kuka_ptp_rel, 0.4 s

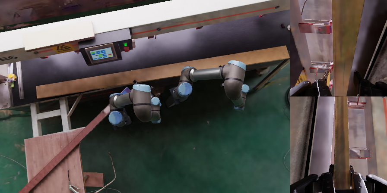R joints -37 -53 108 -58 -46 -90, 79 -734 53, 99 14 -1, 1 3 100, 29. L joints -21 -58 132 -75 -41 -270, 258 46 28, 94 35 -2, -1 -4 -100, 48. Camera -140 110 1701, 14 -6 -99, -38 -92 0

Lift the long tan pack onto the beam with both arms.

R: GRIP(0.0)
L: PTP_REL {A1 0.06, A2 -0.02, A3 -0.07, A4 0.26, A5 0.06, A6 0.01}
L: GRIP(36.9)
